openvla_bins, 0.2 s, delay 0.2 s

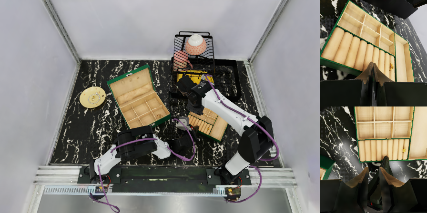R 175 21 918, 27 9 96, 87 41 -29, 19. L 194 109 990, 47 -68 57, 76 -3 -65, 0. Camera 951, -1 -50 -86

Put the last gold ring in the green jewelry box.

140 140 136 122 123 129 75 128 128 128 128 128 128 0
